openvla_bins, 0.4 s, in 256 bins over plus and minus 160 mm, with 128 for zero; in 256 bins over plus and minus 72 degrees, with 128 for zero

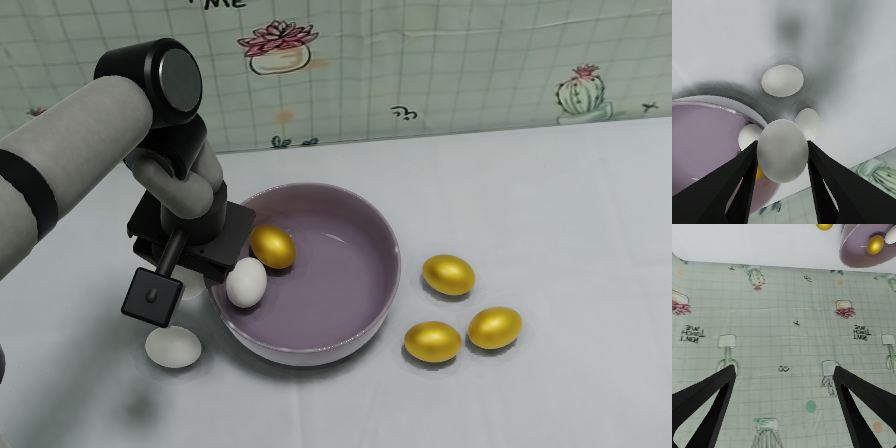R 274 -25 547, -18 -34 92, -98 16 -14, 89. L -146 46 830, -18 55 81, -94 -33 2, 43. Camera 848, 0 -54 -84

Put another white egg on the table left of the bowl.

128 128 128 128 128 128 252 66 156 159 130 128 130 0
